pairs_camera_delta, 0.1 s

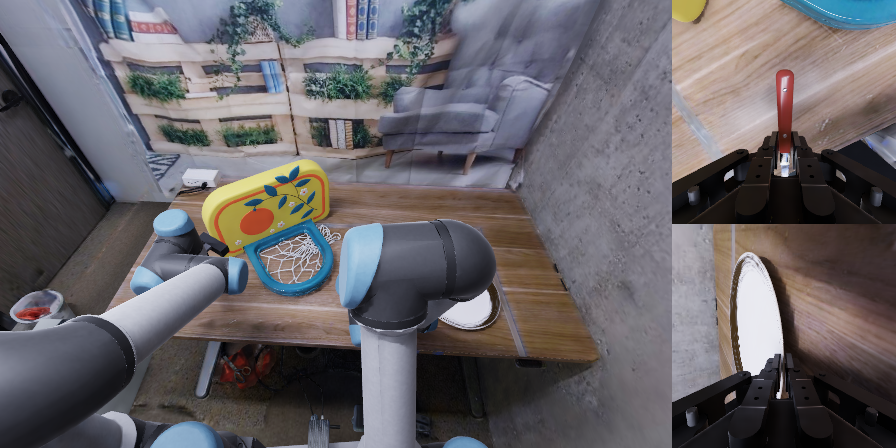R 262 227 982, 81 25 53, -54 65 53, 5. L -365 193 909, 0 68 73, 85 39 -36, 13. Camera 907, 0 -68 -73

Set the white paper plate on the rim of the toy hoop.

R: position x=-3 y=-18 z=-16 rotation rx=+1.8 ry=+1.3 rz=-6.6 grip=-5 | L: position x=+0 y=+0 z=+0 grip=-13
